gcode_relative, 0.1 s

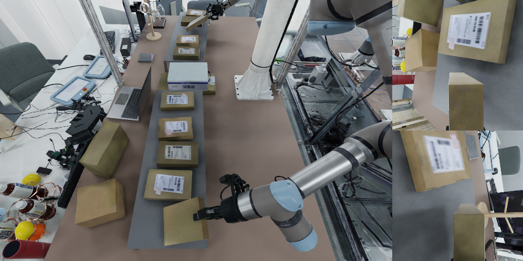R 352 -594 240, 81 -13 -58, 55 -19 81, 30. L 369 938 243, 73 7 -68, -67 -15 -73, 32. Camera 376 1055 918, 2 -58 -81, -100 -3 0

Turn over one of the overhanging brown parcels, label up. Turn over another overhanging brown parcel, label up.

T1 G91 G1 X-0.4 Y0.0 Z6.4 A6.9 B-0.9 C-4.9 S0.3
T2 G91 G1 X-0.4 Y0.1 Z5.4 A-6.2 B-0.3 C5.7 S0.5
